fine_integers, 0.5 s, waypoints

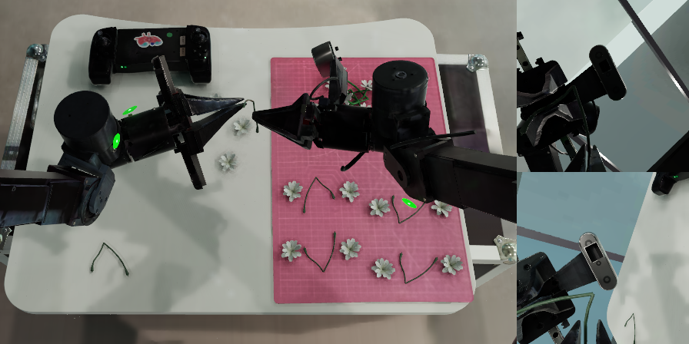R 377 -23 202, 26 94 -22, 28 -29 -92, 10. L 375 9 240, 33 -94 3, 71 27 65, 3. Camera 0 -4 845, 42 -2 -91, -2 -100 1
37691,-2329,20182,-18131,-791,-4416,1009,37482,905,23975,12804,8818,-4143,297

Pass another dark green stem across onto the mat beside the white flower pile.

37688,-2317,20181,-18131,-787,-4414,0,37486,905,23944,12798,8847,-4138,0
